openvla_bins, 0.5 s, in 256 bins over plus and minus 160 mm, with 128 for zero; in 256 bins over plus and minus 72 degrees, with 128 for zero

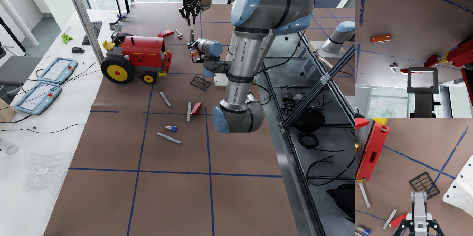R 89 -600 1139, 17 83 53, 92 -33 22, 32. L 100 -504 1217, -35 -44 83, -92 32 -22, 21. Camera 1009, 0 -56 -83

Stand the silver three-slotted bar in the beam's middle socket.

128 134 135 128 128 128 93 128 128 128 127 128 128 0
